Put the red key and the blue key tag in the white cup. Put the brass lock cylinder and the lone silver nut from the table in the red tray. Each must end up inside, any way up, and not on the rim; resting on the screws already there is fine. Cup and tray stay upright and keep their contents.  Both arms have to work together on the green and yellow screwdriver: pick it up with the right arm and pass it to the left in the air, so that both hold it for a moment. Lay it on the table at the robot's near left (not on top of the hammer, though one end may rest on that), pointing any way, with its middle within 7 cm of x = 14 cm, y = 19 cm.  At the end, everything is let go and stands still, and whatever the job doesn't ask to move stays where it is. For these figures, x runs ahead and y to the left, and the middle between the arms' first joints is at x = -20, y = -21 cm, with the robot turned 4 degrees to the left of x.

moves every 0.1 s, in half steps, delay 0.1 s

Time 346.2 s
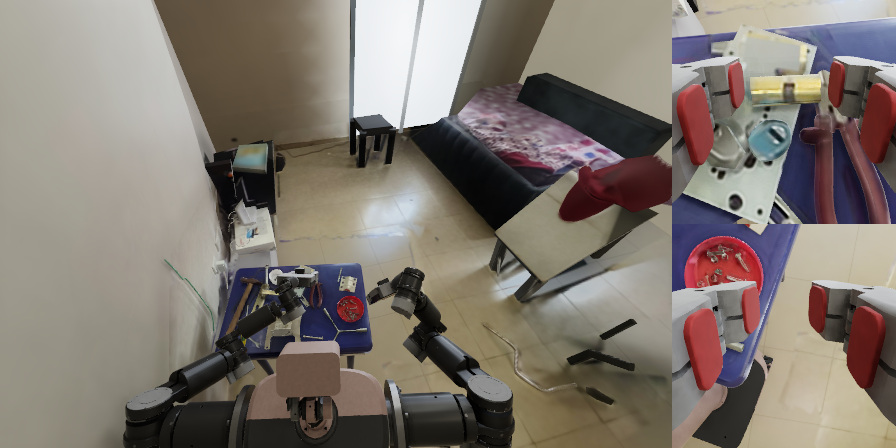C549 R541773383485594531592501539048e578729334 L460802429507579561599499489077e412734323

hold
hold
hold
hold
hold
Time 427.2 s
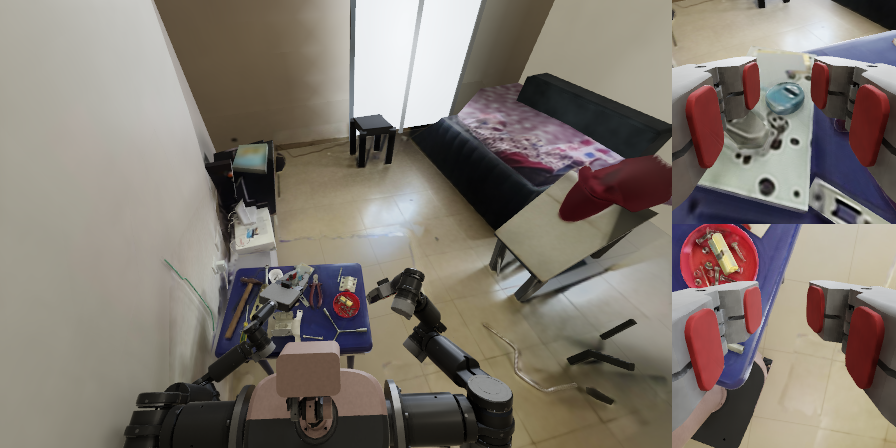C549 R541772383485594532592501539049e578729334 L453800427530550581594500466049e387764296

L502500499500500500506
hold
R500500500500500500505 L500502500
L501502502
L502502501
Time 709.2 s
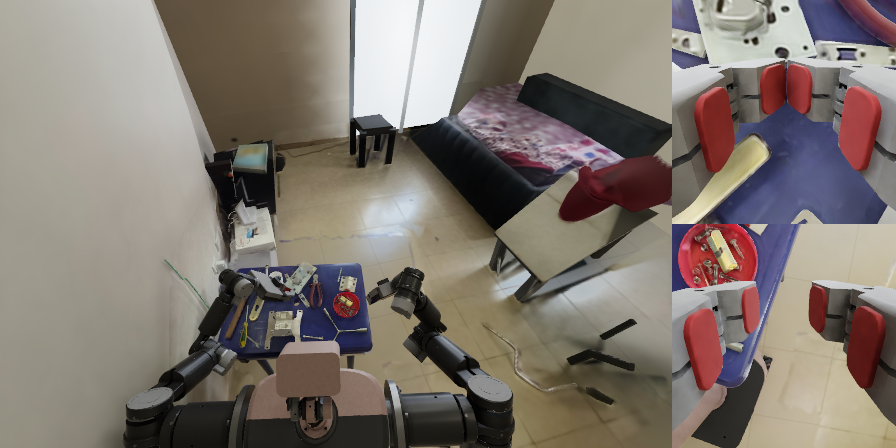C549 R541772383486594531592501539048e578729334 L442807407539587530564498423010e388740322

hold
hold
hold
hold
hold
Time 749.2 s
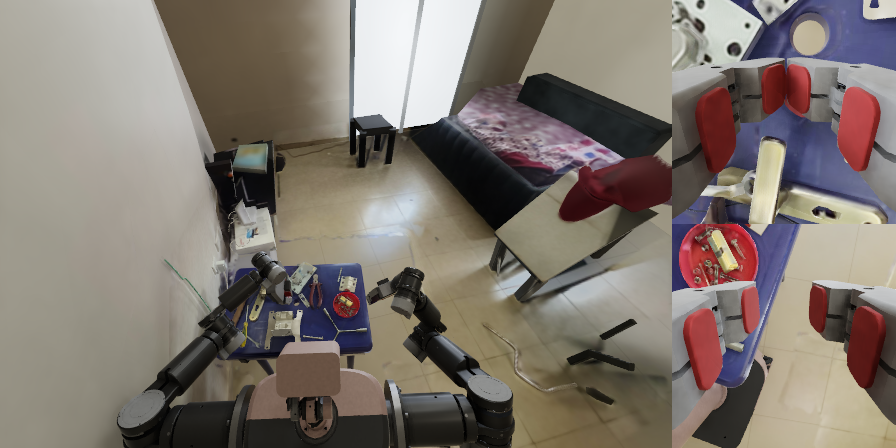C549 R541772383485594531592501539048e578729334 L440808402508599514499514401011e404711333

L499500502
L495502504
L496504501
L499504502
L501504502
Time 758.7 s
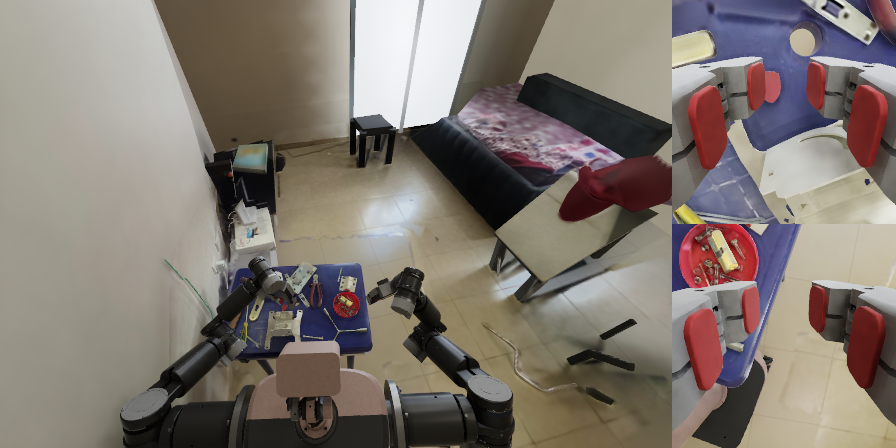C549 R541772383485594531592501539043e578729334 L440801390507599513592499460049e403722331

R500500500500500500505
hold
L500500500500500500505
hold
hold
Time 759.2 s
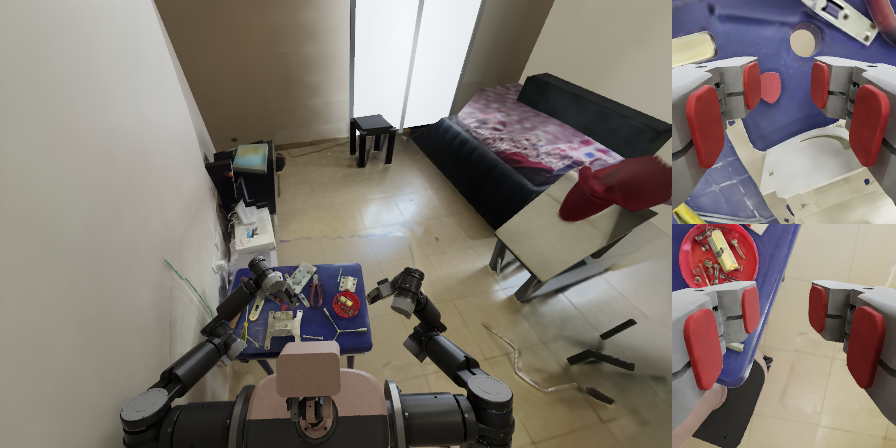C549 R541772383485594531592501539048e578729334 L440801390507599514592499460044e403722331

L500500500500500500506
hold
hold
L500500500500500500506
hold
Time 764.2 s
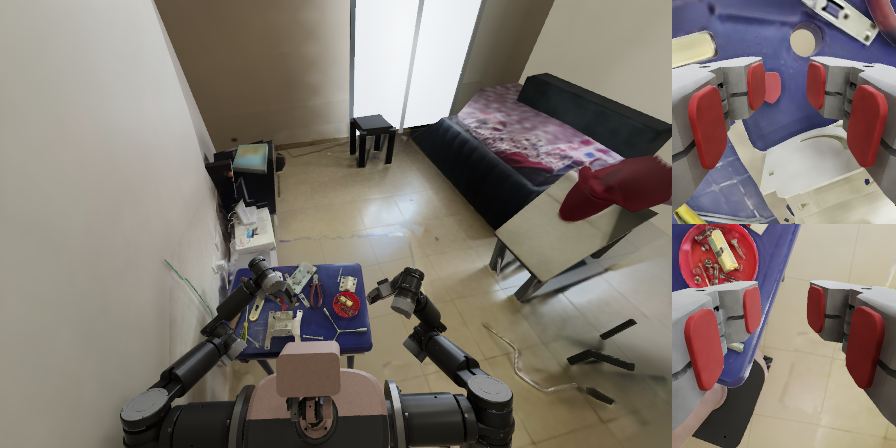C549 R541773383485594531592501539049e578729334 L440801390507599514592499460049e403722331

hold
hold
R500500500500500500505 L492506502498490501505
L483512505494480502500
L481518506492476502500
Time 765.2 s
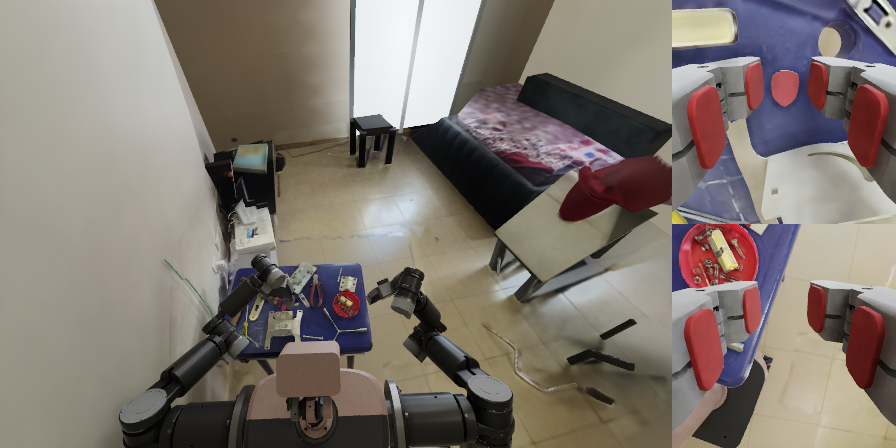C549 R541773383485594531592501539047e578729334 L436807391503600509597499477047e405718331

hold
hold
R500500500500500500505 L502500499500500500505
hold
hold
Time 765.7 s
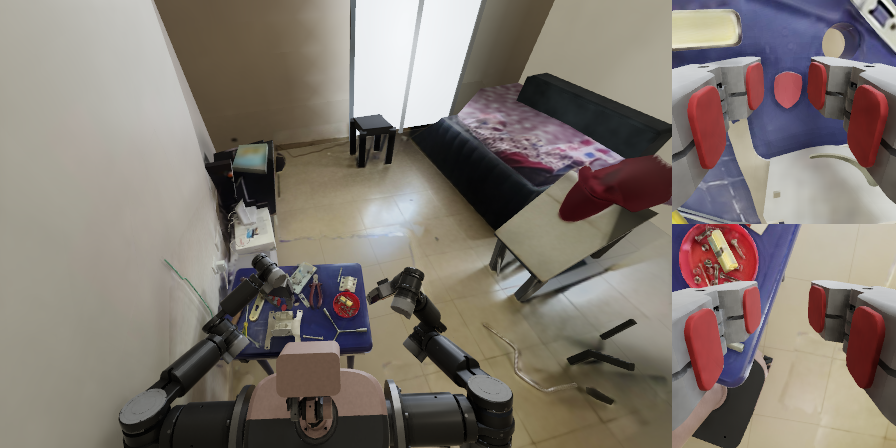C549 R541773383485594531592501539043e578729334 L435807392503600508598499478042e406717331

R500500500500500500505 L500500500500500500507
hold
hold
L500500500500500500508
hold
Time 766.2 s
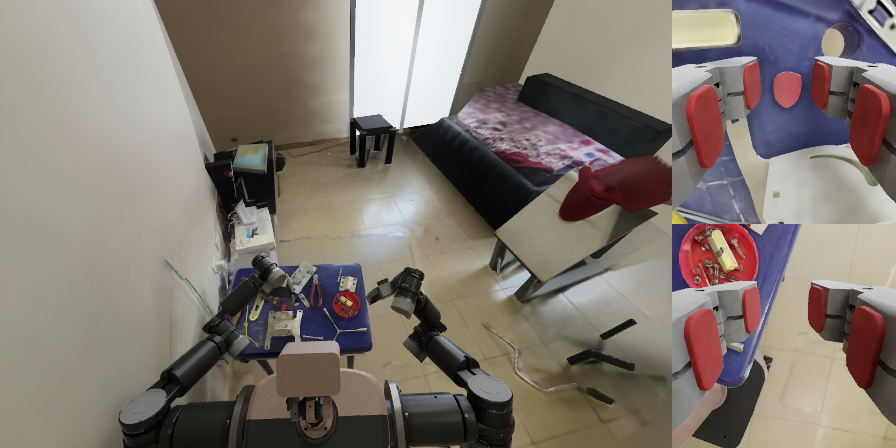C549 R541773383485594531592501539048e578729334 L435807392503600508598499478047e406717331

hold
L500500500500500500508
R500500500500500500505
hold
L500500500500500500507
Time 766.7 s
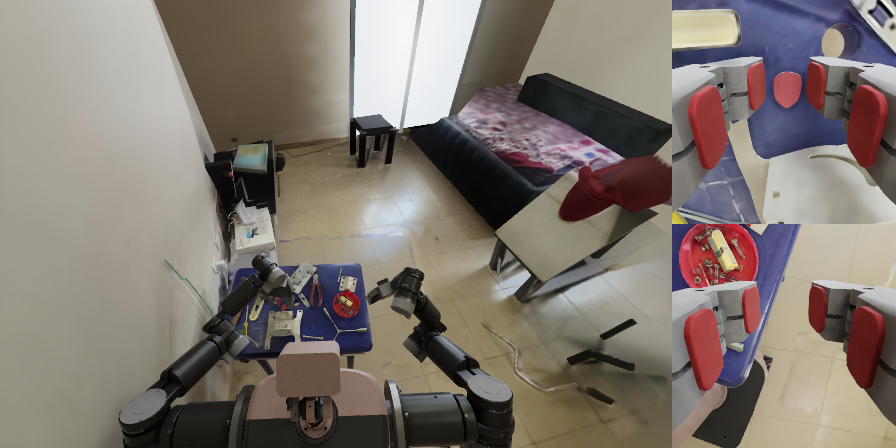C549 R541773383485594531592501539043e578729334 L435807392503600508598499478050e406717331

hold
hold
L500500500500500500508
hold
hold
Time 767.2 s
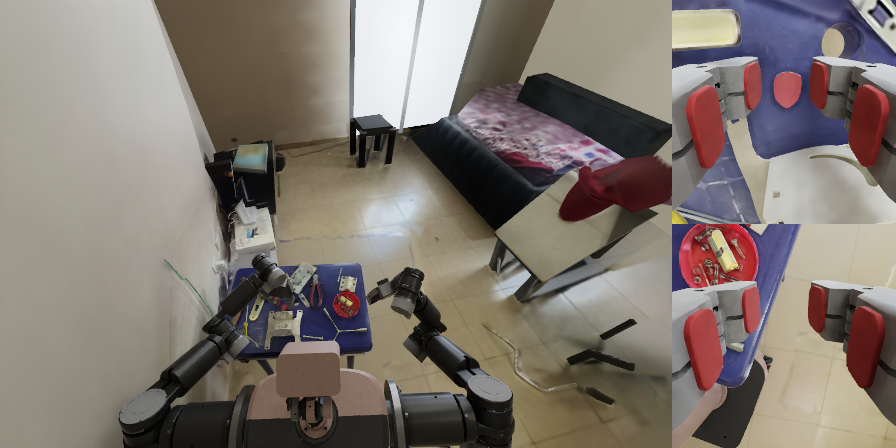C549 R541773383485594531592501539048e578729334 L435807392503600508598499478040e406717331

L500500500500500500507
hold
hold
L500500500500500500507
hold
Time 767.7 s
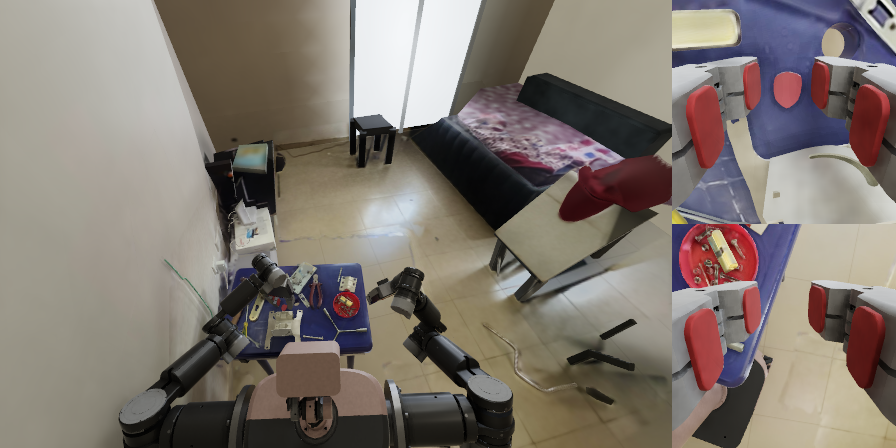C549 R541773383485594531592501539043e578729334 L435807392503600509598499478048e406717331

R500500500500500500505
L500500500500500500506
hold
hold
hold
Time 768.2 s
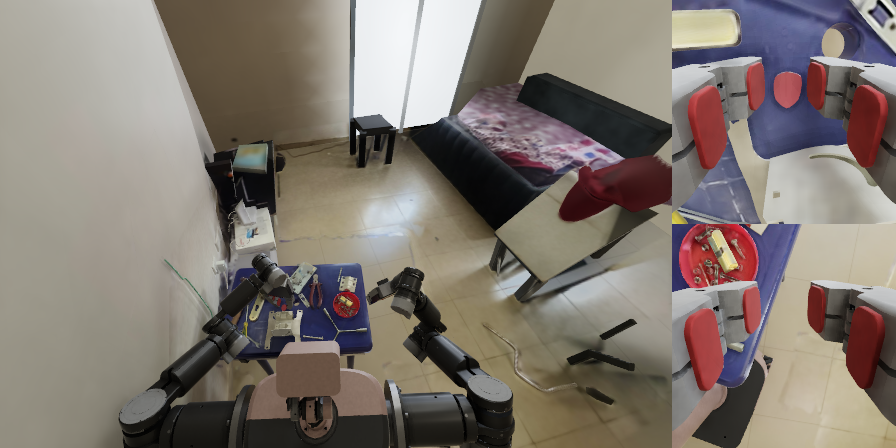C549 R541773383485594531592501539048e578729334 L435807392503600509598499478046e406717331

hold
hold
R500500500500500500506
hold
hold
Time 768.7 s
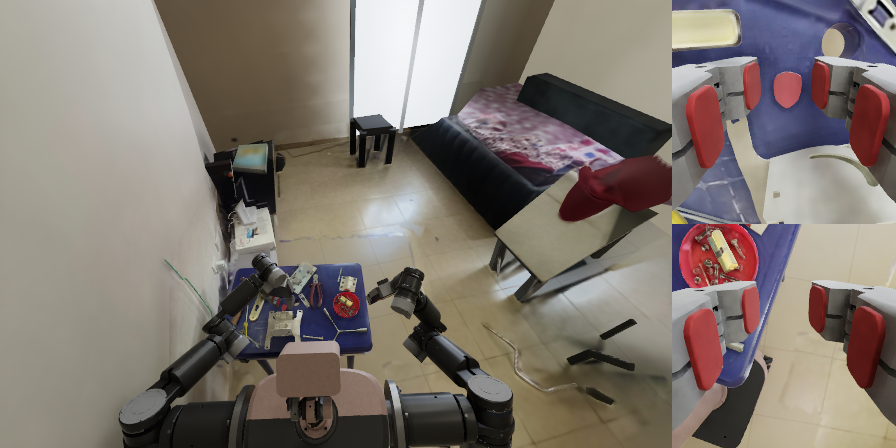C549 R541773383485594531592501539043e578729334 L435807392503600509598499478044e406717331

hold
L500500500500500500506
hold
hold
L500500500500500500507
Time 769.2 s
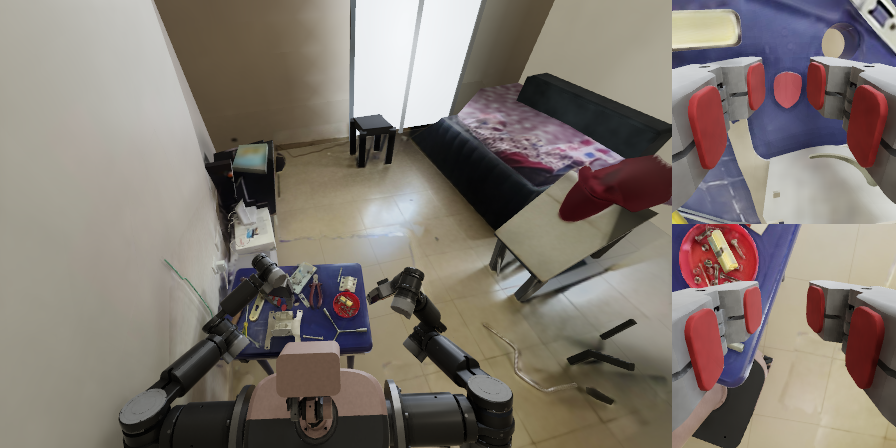C549 R541773383485594531592501539046e578729334 L435807392503600509598499478045e406717331

hold
hold
R500500500500500500505 L500500500500500500508
hold
hold
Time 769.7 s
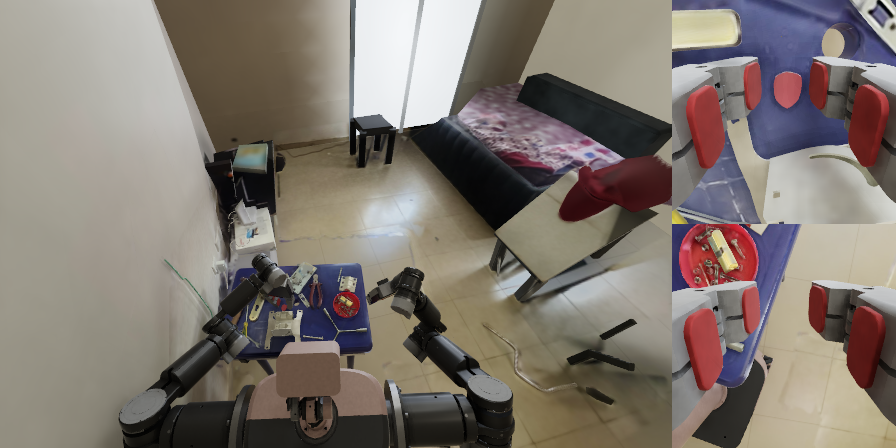C549 R541773383485594531592501539043e578729334 L435807392503600509598499478041e406717331

L500500500500500500507
hold
hold
L500500500500500500508
R500500500500500500506
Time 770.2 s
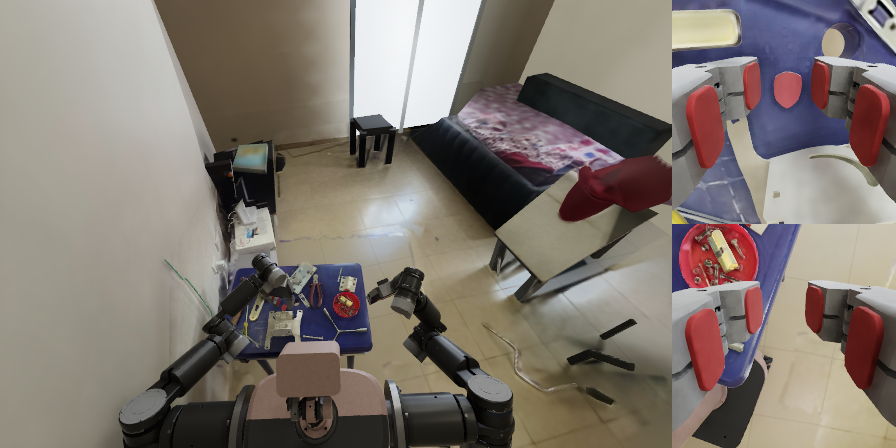C549 R541773383485594531592501539048e578729334 L435807392503600509598499478048e406717331

hold
L500500500500500500506
hold
hold
L500500500500500500508
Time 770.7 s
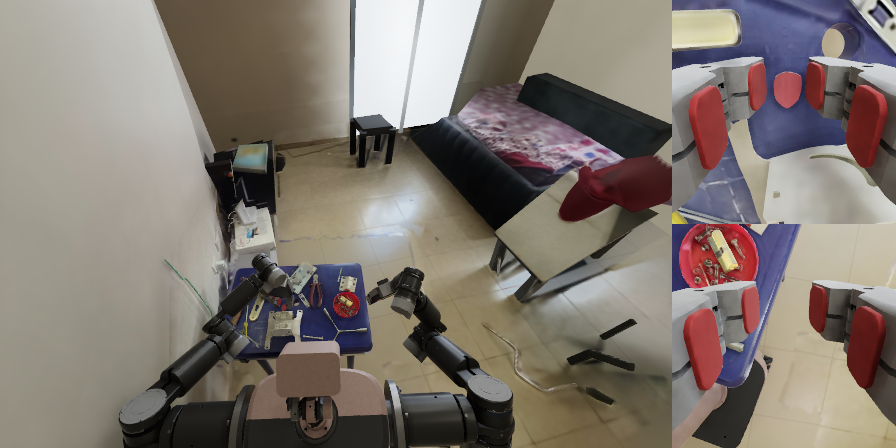C549 R541773383485594531592501539043e578729334 L435807392503600509598499478049e406717331

hold
hold
L500500500500500500507
hold
hold
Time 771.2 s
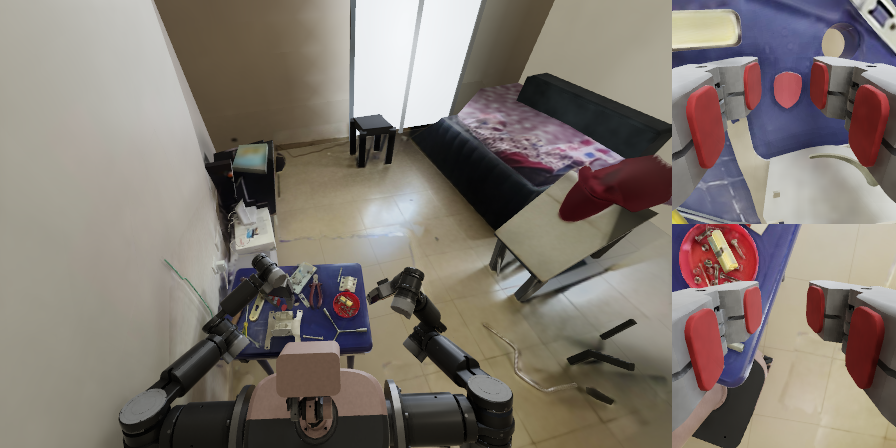C549 R541773383485594531592501539049e578729334 L435807392503600509598499478041e406717331

L500500500500500500506
hold
R500500500500500500505
L502500499500508500506
L504502499500516500500
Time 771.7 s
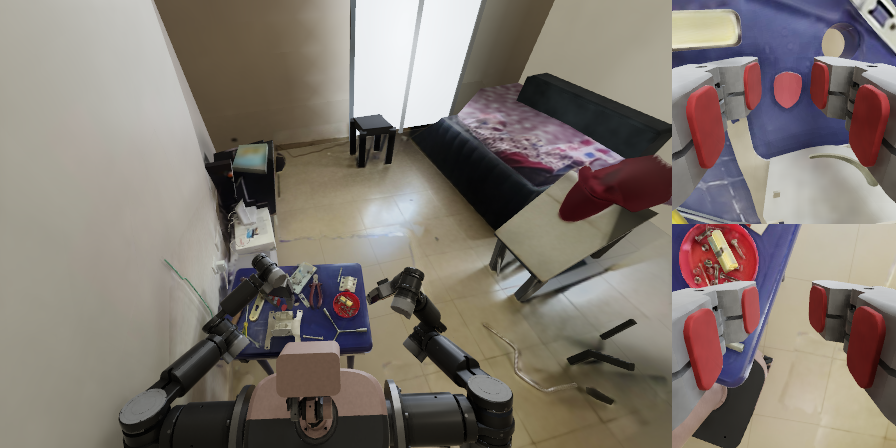C549 R541773383485594531592501539043e578729334 L436808392503600508597499476049e406717331

L502502499500510500500
L502502499500502500506
L504502499
hold
R500500500500500500505 L499502498500500500505
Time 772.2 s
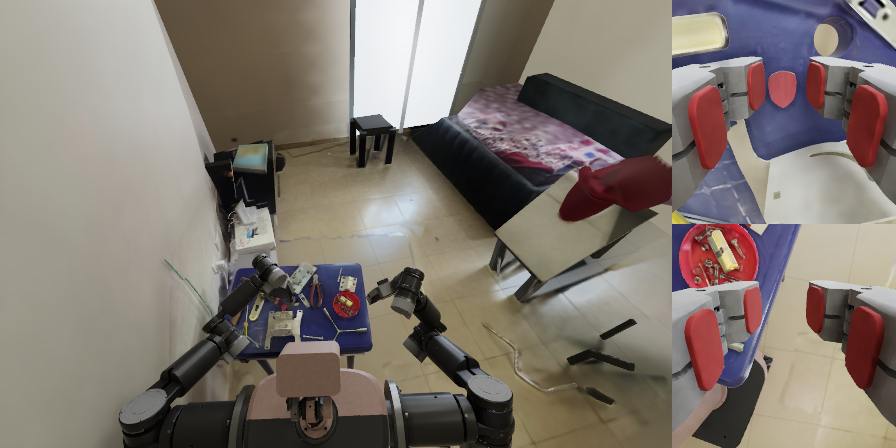C549 R541773383485594531592501539049e578729334 L436808391503600508596499471048e406717331

hold
L500502500
R500500500500500500505
L500502500
L500504500e489498503
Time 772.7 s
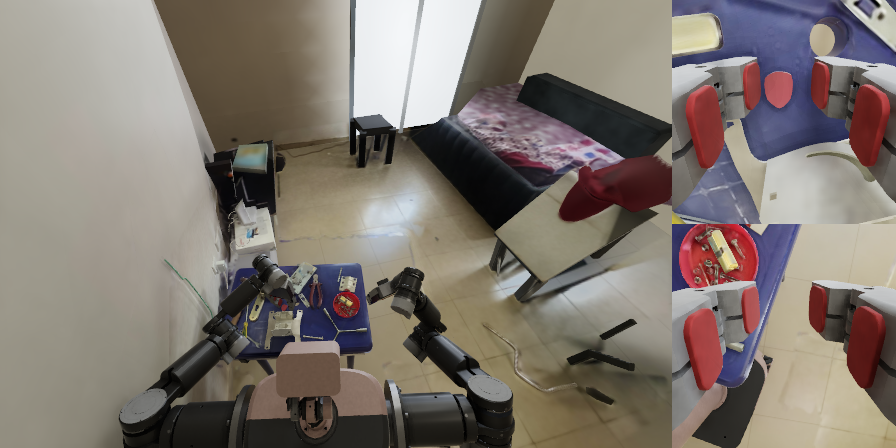C549 R541773383485594531592501539043e578729334 L437808391504600508596499471042e405718331

L500504500e489498503
L496504501
hold
hold
R502500499500500500505 L500502500
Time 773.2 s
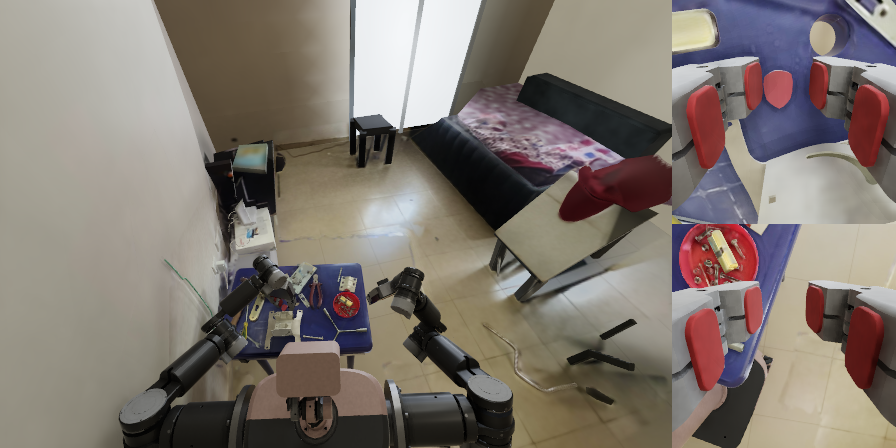C549 R541773383485594531592501539049e578729334 L437809391504600508596499471049e405717332

L500504500
L500504500500500500505
hold
L500502500
L500504500
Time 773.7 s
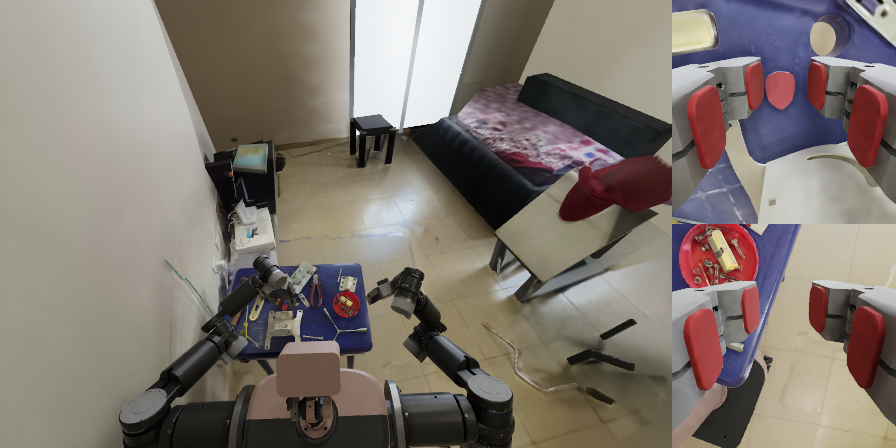C549 R541773383485594531592501539046e578729334 L437809391504600508596499471044e404718332

L500504500
R500500500500500500506
L500504500
L500500500
L500500500
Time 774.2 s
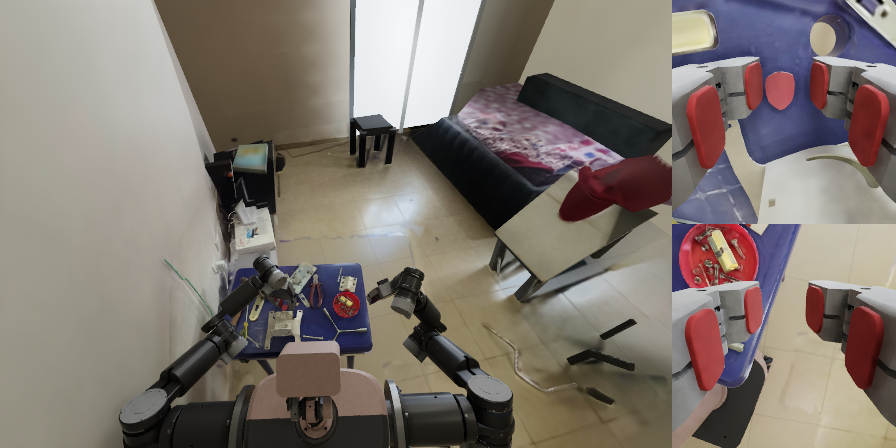C549 R541773383485594531592501539045e578729334 L437809391504600508596499471046e404718332

L500500500
L499498498
L499498498
hold
hold
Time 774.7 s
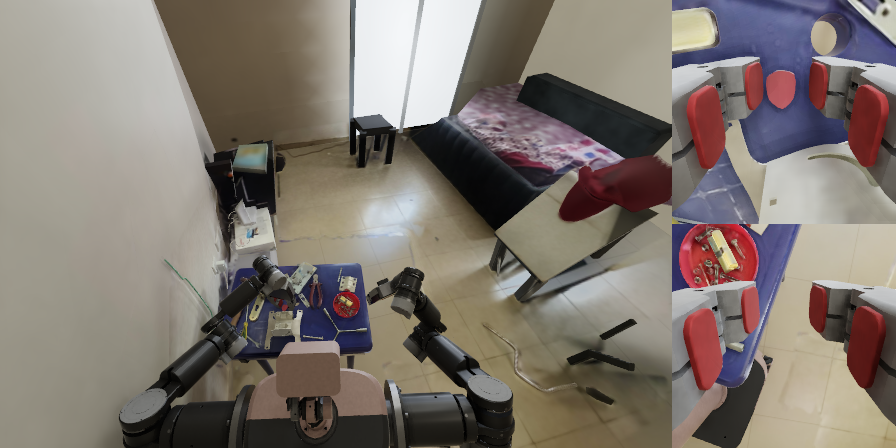C549 R541773383485594531592501539048e578729334 L437809391504600508596499471045e404718332

hold
R500500500500500500505
hold
L500500500500500500505
hold
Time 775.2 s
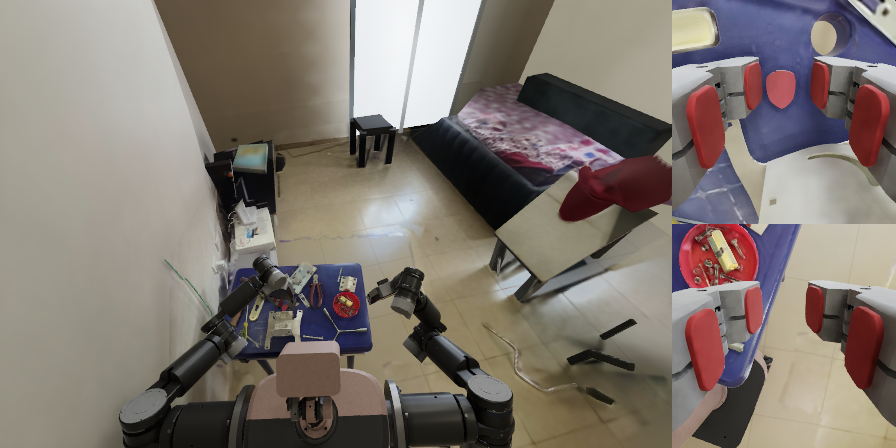C549 R541773383485594531592501539047e578729334 L437809391504600508596499471046e404718332

hold
hold
hold
hold
hold
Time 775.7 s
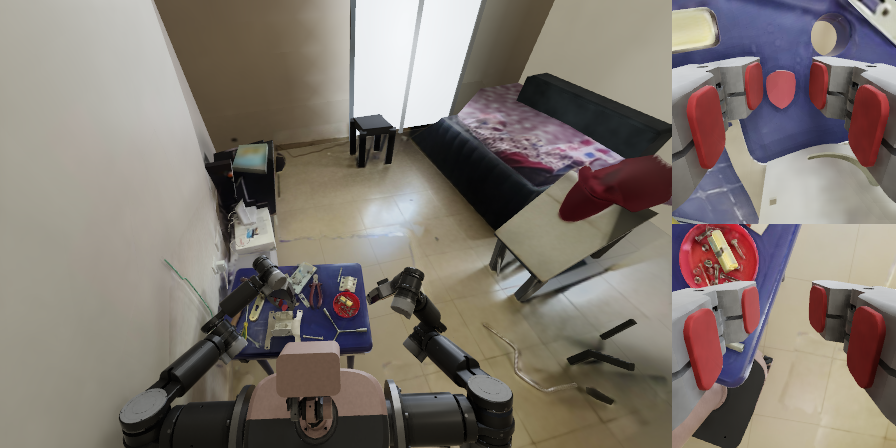C549 R541773383485594531592501539046e578729334 L437809391504600508596499471048e404718332

hold
R500500500500500500506
hold
hold
R498500501500500500505
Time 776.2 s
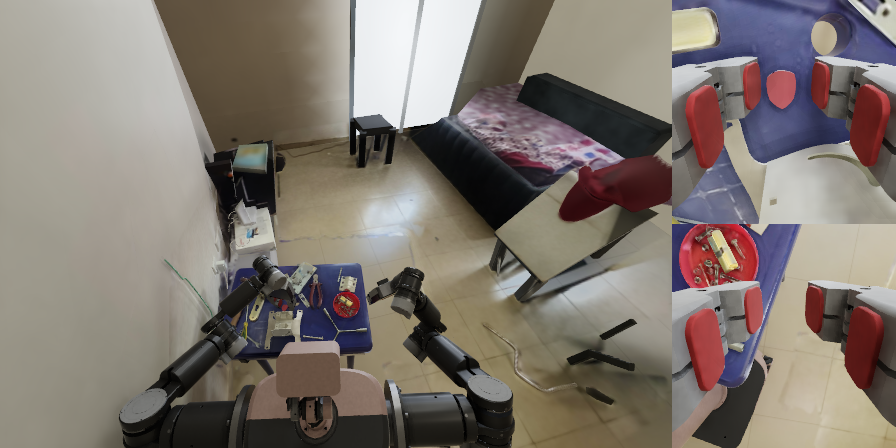C549 R541773383485594531592501539048e578729334 L437809391504600508596499471044e404718332

hold
L500500500500500500505
hold
hold
L500500500500500500507
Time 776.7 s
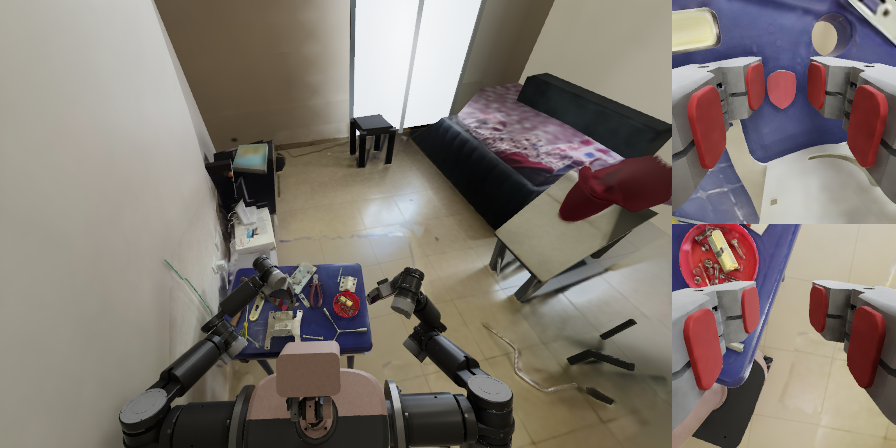C549 R541773383485594531592501539045e578729334 L437809391504600508596499471049e404718332

hold
hold
L500500500500500500507
hold
R502500499500500500505
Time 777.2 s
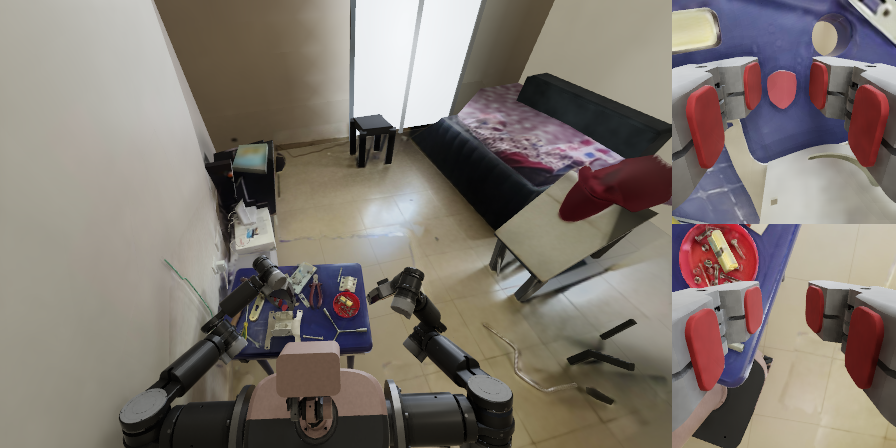C549 R541773383485594531592501539049e578729334 L437809391504600508596499471040e404718332

L500500500500500500508
hold
hold
L500500500500500500506
hold
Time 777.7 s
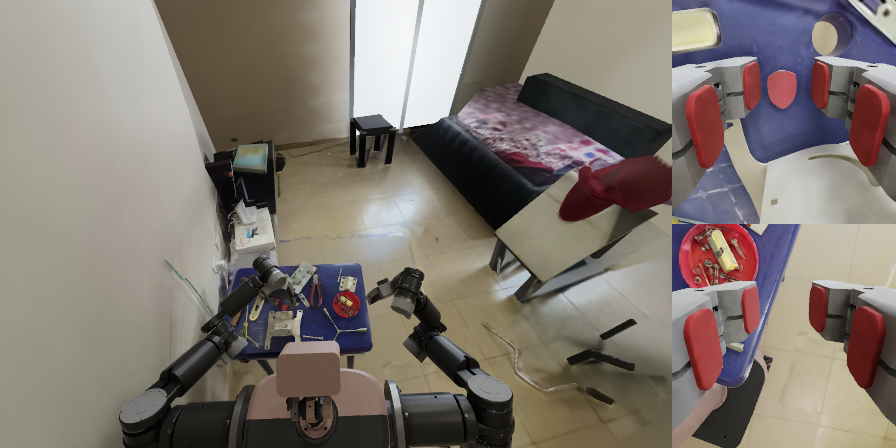C549 R541773383485594531592501539044e578729334 L437809391504600508596499471048e404718332

hold
L500500500500500500506
hold
hold
R500500500500500500505 L498500501500500500493
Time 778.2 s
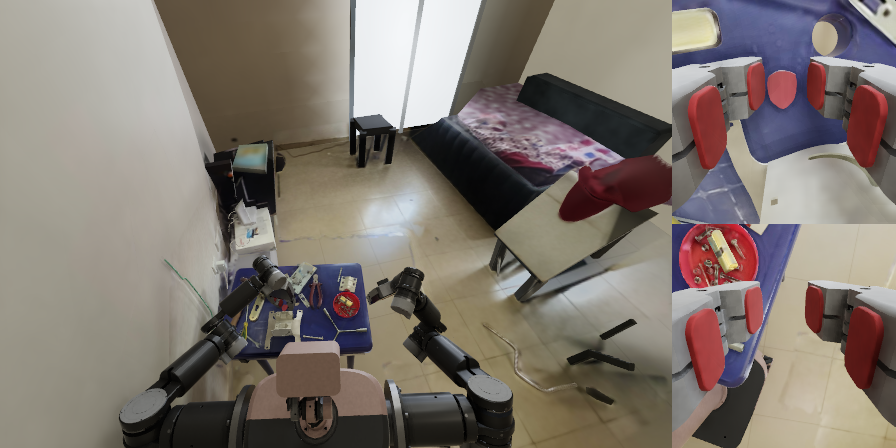C549 R541773383485594531592501539045e578729334 L437809391504600508596499471045e404718332

L496500501500500500488
hold
L500502500
L500502500500500500509
hold
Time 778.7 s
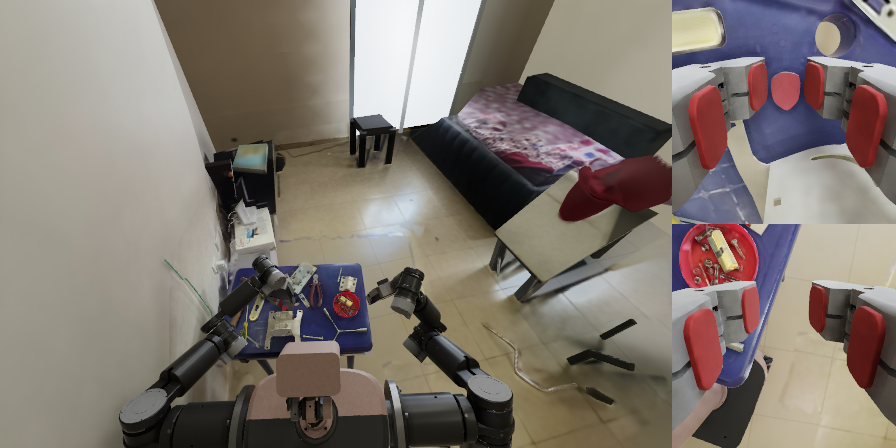C549 R541773383485594531592501539046e578729334 L436809391504600508596499471034e404718332

hold
L500502500500500500509
hold
hold
R500500500500500500506 L500500500500500500507
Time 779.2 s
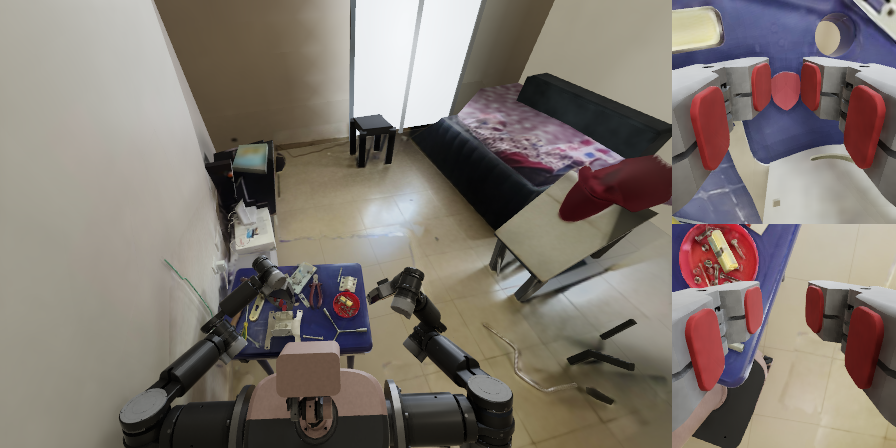C549 R541773383485594531592501539048e578729334 L436810391504600508596499471037e404718332

hold
hold
L500500500500500500509
hold
hold
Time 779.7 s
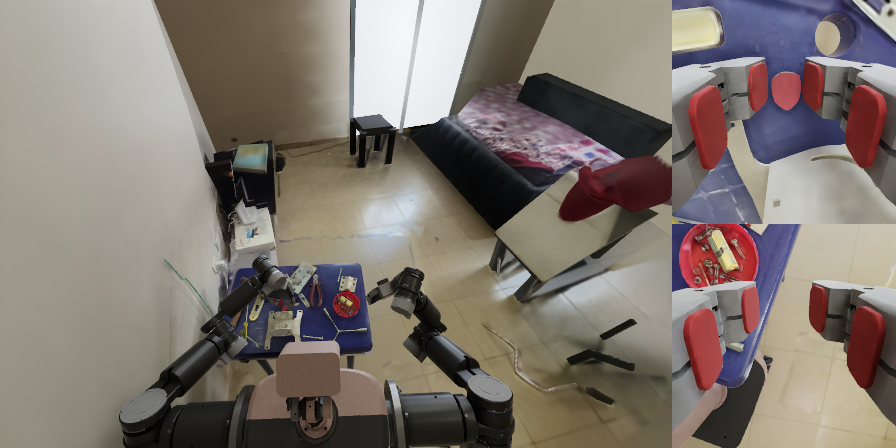C549 R541773383485594531592501539047e578729334 L436810391504600508596499471030e404718332

L500500500500500500508
hold
hold
L500500500500500500507
hold
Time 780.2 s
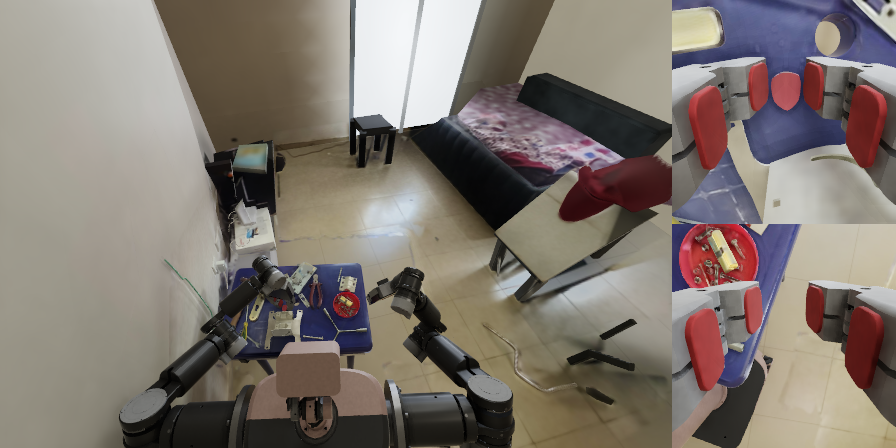C549 R541773383485594531592501539048e578729334 L436810391504600508596499471036e404718332

hold
L500500500500500500506
hold
hold
L500500500500500500505
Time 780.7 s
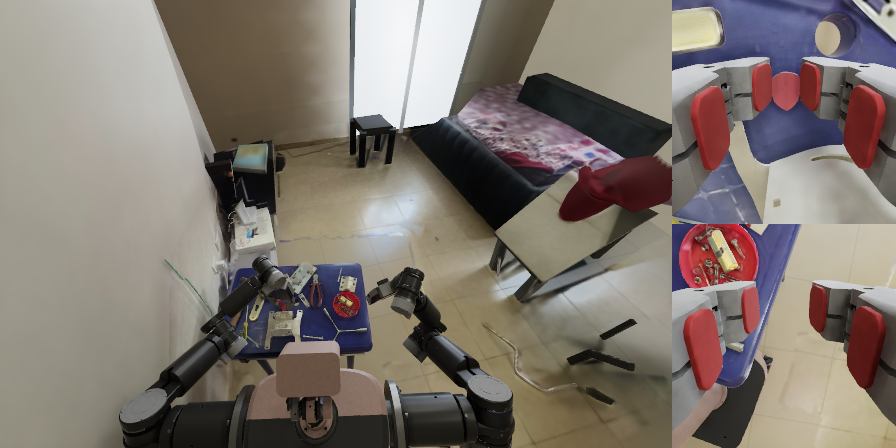C549 R541773383485594531592501539047e578729334 L436810391504600508596499471034e404718332

hold
R498500501500500500505
hold
L500500500500500500507
R500500500500500500506
